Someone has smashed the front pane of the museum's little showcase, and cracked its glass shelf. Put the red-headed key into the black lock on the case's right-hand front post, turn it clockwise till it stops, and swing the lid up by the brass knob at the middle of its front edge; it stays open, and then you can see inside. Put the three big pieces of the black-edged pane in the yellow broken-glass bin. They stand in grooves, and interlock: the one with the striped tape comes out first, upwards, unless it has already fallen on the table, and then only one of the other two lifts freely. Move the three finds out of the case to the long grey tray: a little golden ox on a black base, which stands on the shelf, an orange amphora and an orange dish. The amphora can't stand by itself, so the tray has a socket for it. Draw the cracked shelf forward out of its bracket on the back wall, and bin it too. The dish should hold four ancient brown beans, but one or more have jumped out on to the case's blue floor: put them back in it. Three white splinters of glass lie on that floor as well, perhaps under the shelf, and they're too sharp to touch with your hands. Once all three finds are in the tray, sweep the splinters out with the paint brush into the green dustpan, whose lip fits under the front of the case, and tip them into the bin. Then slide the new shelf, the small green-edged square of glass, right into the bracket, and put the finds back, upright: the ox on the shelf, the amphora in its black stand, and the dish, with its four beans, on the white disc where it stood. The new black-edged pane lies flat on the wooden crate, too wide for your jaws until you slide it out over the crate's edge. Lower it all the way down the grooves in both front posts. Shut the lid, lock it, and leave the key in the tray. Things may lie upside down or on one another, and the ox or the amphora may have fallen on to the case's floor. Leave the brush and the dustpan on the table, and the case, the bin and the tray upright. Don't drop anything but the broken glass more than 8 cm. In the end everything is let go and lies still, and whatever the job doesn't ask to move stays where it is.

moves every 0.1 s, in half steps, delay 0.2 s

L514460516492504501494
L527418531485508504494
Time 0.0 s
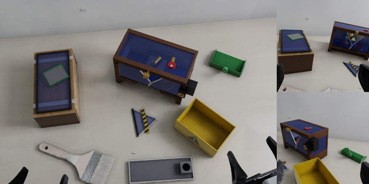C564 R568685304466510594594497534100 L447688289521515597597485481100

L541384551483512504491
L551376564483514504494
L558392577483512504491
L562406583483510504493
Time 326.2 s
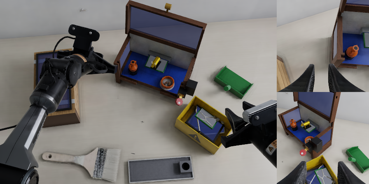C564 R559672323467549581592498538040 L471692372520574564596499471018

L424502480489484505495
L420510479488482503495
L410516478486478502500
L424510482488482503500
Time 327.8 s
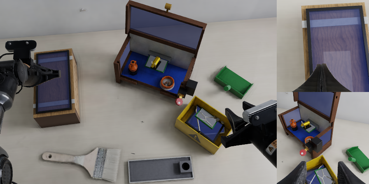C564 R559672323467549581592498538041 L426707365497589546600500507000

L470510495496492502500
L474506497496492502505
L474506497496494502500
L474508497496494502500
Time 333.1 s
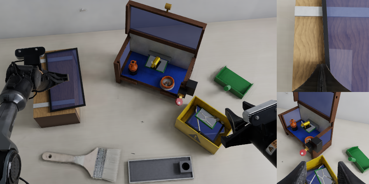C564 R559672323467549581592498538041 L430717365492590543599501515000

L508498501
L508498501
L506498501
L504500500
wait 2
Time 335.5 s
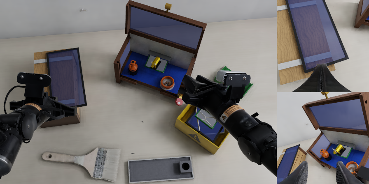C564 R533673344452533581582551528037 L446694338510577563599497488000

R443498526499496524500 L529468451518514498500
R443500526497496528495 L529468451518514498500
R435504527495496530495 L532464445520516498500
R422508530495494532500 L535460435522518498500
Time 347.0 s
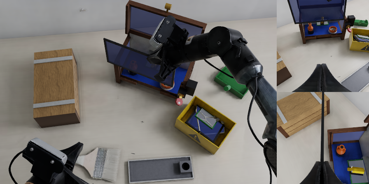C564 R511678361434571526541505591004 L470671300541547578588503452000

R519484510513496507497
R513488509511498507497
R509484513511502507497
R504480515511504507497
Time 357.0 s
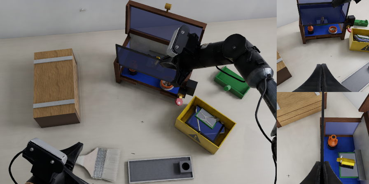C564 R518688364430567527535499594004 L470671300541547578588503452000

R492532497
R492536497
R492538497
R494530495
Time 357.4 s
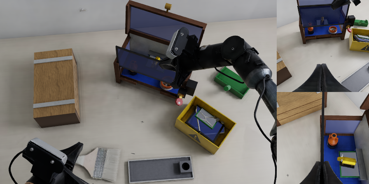C564 R518690364431567527535499594004 L470671300541547578588503452000

R494530495
R494532495
R494536497
R494538497
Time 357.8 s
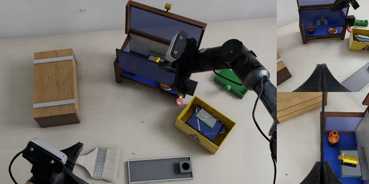C564 R518694364431567527535498594004 L470671300541547578588503452000

R494530497
R494528497
R494530497
R494534497
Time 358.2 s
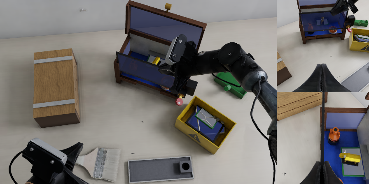C564 R518697364431567527534499594004 L470671300541547578588503452000

R494538497
R494530497
R494528495
R494528495
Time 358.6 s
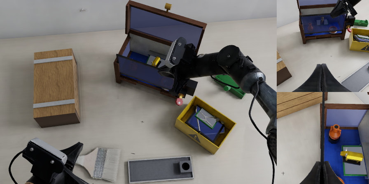C564 R518700364430567526534499594004 L470671300541547578588503452000

R494530497
R494530497
R494530495
R494526495
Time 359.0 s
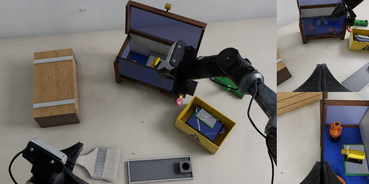C564 R518703364430567526534499594004 L470671300541547578588503452000

R494520495
R494516495
R494512495
R494512495
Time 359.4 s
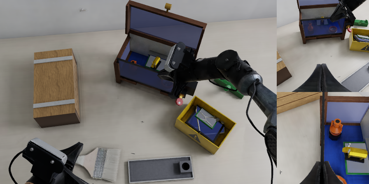C564 R518705364430567527534498594004 L470671300541547578588503452000

R494510495
R494506495
R496502496
R496502496
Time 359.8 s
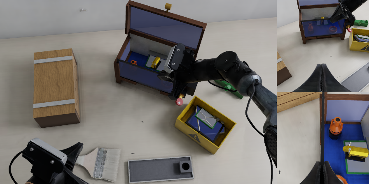C564 R518706364431567527535498594004 L470671300541547578588503452000

R496502498
R496502498498500500523
R496502498498500500523
R498502498498502500515
R496498496
R496496496
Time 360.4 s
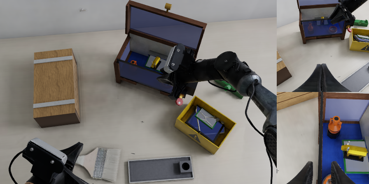C564 R518707364431567528535497594025 L470671300541547578588503452000

R496494496
R496494498
R498496498
R498496500
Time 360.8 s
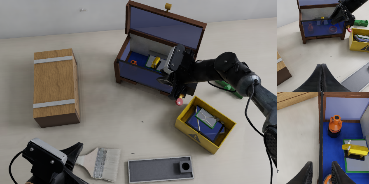C564 R518707364432568528535497594025 L470671300541547578588503452000

R500496500
R500496500
R500496500
R500496500
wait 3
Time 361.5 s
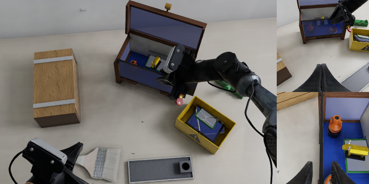C564 R518707364432567528536498593025 L470671300541547578588503452000

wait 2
R515470496 L525472531504502496514
R527442489 L548444559509506493507
R533436477498504498500 L559430573513506491500
R533444473496510496500 L557434572513506491500
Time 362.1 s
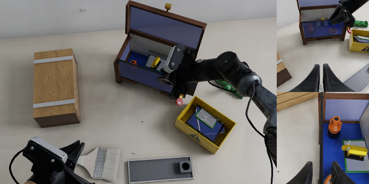C564 R518705363432567528536497593025 L472669302541546578588503452007

R531456469494512495500 L553444566511504491500
R523478474494510495500 L539462544507504493500
R525482469494514495500 L539466544507504493507
R532480463495518493500 L545464553509504493507
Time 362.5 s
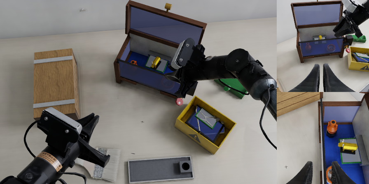C564 R523695360434569532541496591025 L480660314544540580587502451006

R539472458497522494500 L551458564511504493500
R529478475498518496500 L539466546509502493500
R533478473500522496500 L539470548509502493500
R540476466502526496500 L544472557507502493500
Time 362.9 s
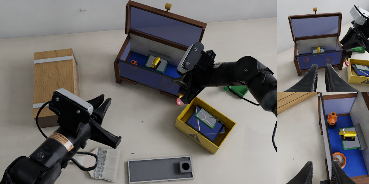C564 R528690353440571536549498587025 L486655322547535581586502450012

R547468457504532496500 L551468568509502493500
R535474472504524496500 L541474549507502493500
R537476472504524500500 L539478550509502493508
R542478468506526501500 L544480559509502493508
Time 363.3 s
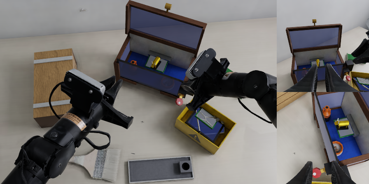C564 R534685347447572544560496580025 L492651332548531582586501449012

R549472459508530503500 L551478572511500493505
R535478474508524501500 L539482550509500493500
R535480476510524503500 L537486552509500493505
R539480472511524507500 L540488561509498493505
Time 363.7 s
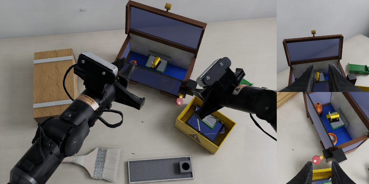C564 R541681340453571553571494570025 L498648342549526583586501449019

R546476463513528509500 L546488573511498491500
R535480476509520507500 L537492552507500493500
R535480478511520507500 L537498552507498493505
R535482474513522509500 L538500560509498493505
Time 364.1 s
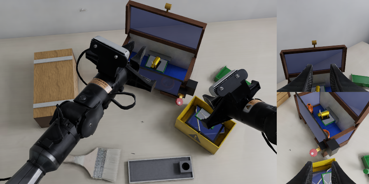C564 R547678334458566562580494560025 L503648352548521585587501451024

R542480466517526512500 L544502573511496491500
R530484479513518509500 L533504552509498495500
R530484479515518512500 L533508552509496495505
R531484475517518514500 L534512558509494493505
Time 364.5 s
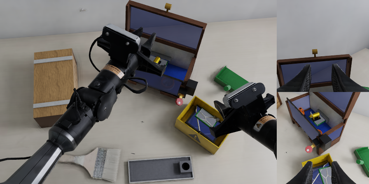C564 R552675328463560571587494549025 L509649363547516587588501452028

R538482468518522518500 L539516571511494493500
R526484481513514511500 L529514551509496495500
R513488493509508507500 L527520549509494495506
R504492502 L526522555509492495506
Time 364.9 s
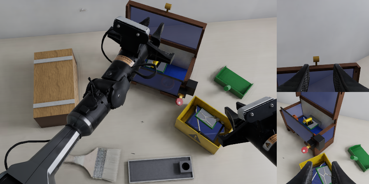C564 R558673323467551579592498540025 L513653373545511589589501455032

R502496504 L530528562511492495500
R499496506 L523524545507494495500
R499496506 L518524536506494497505
R500496504 L517518530506496497505
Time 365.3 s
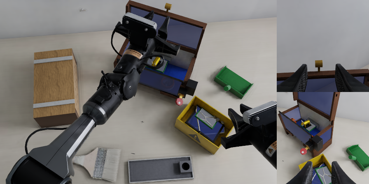C564 R559673322468549581593499538025 L517658382541506591591501459037

L515516528506496497500
L514516522504496496500
L512512517504496496500
L511508513504498496500
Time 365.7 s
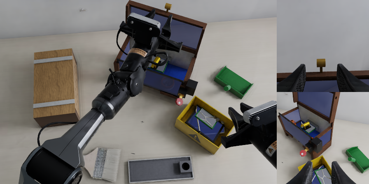C564 R559672322468548582593499538025 L518663388538504592592501462042

L511504511
L511506511502498496500
L511504511
L509506511504498498500
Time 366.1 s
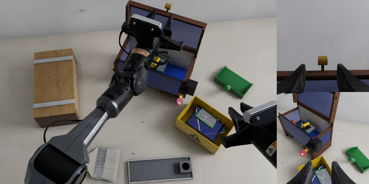C564 R559672322468548582593498538025 L519665390537502593593501463042

L509502507
L508498503
L508494499
L506492497
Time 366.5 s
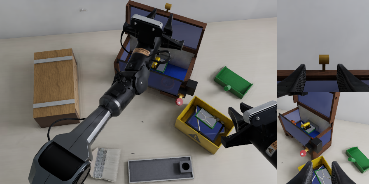C564 R559672322468548582593499538025 L519667392536501593593501464042

L506492497
L508492497
L506494497
L504496498
hold
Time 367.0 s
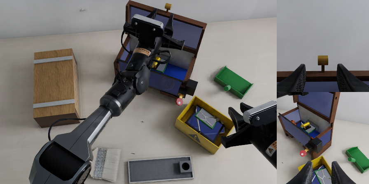C564 R559672322468548582593499538025 L520667392536501593593501464042

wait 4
L502500514
L505500525
L507502529
L507506525
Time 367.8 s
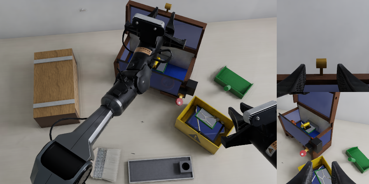C564 R559672322468548582593499538025 L521666393536499593593501464042

L504508519
L502508518
L500506518
L500506520
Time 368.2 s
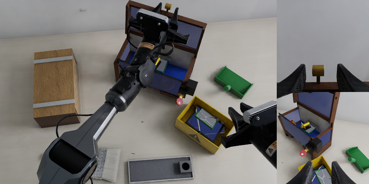C564 R559672322468548582593499538025 L523666396536499593593501464042

L500506520
L500506516
L499506510
L497504506
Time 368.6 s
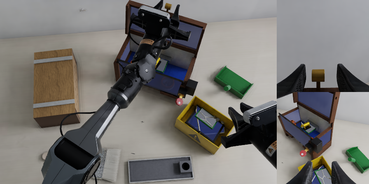C564 R559672322468548582593499538025 L524666399536499593593501464042

L496504504
L496502504
L496502504
hold
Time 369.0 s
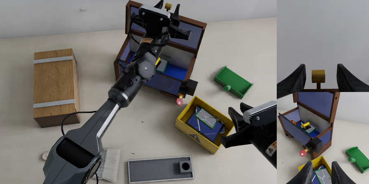C564 R559672322468548582593499538025 L524666400536499593593501464042

hold
hold
L500500498500498500495
L500500498500498500495
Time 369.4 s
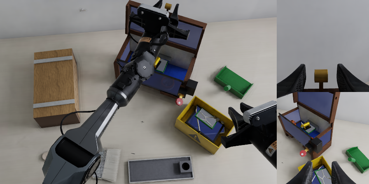C564 R559672322468548582593499538025 L524666400536500593593501464042

L500500500500498500492
L502498498500500498492
L502498498500500498492
L502498498500500500492
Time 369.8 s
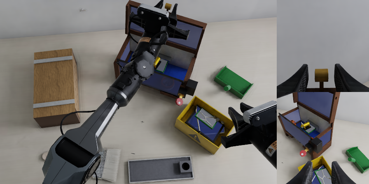C564 R559672322468548582593498538025 L523667400536501593593501464033

L500498500500500500492
L500500500500500500492
L500498500500500500492
L500498500500500500492
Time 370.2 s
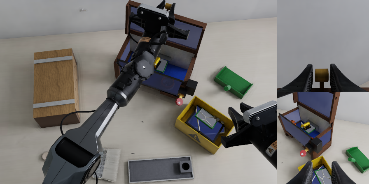C564 R559672322468548582593498538025 L523667400536501593593501464022

L500498500500500500493
L500498500500500500493
L500498500500500500495
L500498500500500500495
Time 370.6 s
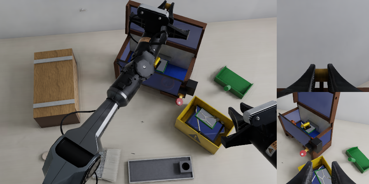C564 R559672322468548582593498538025 L523667400536501593593500464016

L500500500500500500506
hold
hold
hold
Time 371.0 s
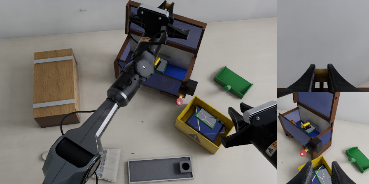C564 R559672322468548582593498538025 L523667400536501593593500464016

L493498471496500502500
L484496442492500503500
L483498450494500501500
L478506443494500503500
L475512435489500505500
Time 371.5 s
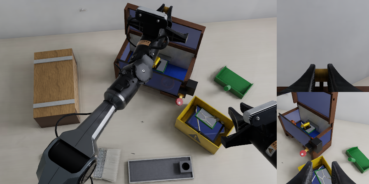C564 R559672322468548582593498538025 L522666396536504593593500464016

L470524424487500507500
L468532422485500506500
L477524447491500505500
L479534450491500505500
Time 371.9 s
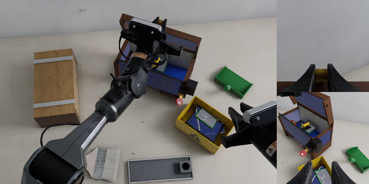C564 R559672322468548582593498538025 L517668385535511593593500464016

L478542445491500505500
L483534456494500503500
L482544458491500505500
L483556454489500505500
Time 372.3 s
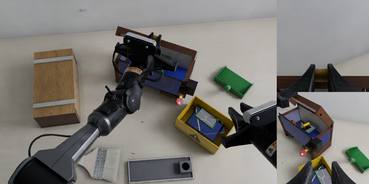C564 R559672322468548582593498538025 L514673376535517592593500464016

L486546464491500505500
L486556466489500505500
L486568464489500505500
L489560471491500505500
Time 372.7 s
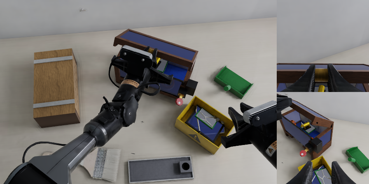C564 R559672322468548582593498538025 L512680370535522591594500465016

L490562477489502505500
L492562483489502505500
L494566483489502507500
L496562485489500507500
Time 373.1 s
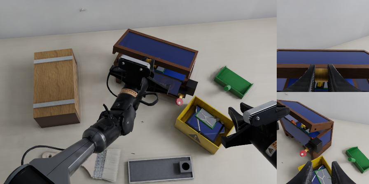C564 R559672322468548582593498538025 L510687366534526590594500465016

L495560487489500505500
L495558489491500505500
L497558492491500505500
L497552494491500505500
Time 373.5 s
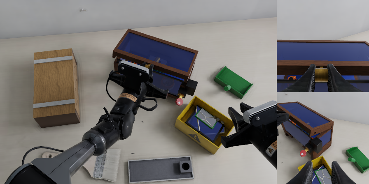C564 R559672322468548582593498538025 L509692365534529590594500465016

L496546496493500505500
L498542496496502504500
L498540498
L498536498496500504500
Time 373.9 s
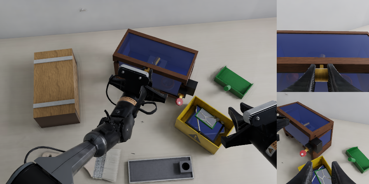C564 R559672322468548582593498538025 L509696364533532589594500465016

L500526498
L500516498
L500512500
L500512500
